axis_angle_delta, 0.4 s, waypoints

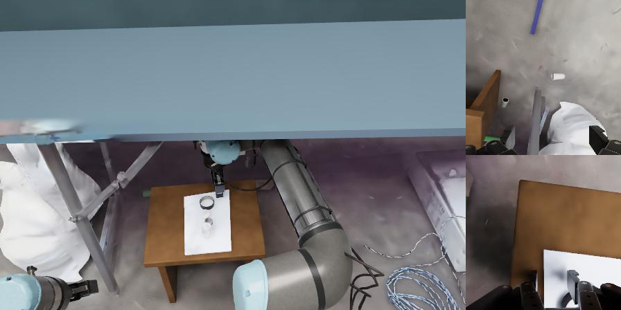R 666 -111 318, -8 1 -100, -99 10 8, 40. L 379 306 425, 47 2 -88, -2 100 2, 88. Camera -109 38 1233, 69 -18 -70, -28 -96 -3

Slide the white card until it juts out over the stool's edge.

right position: 0.1 -0.1 -0.6; rotation: 0.13 0.99 0.00 2.2; gripper: 3.9
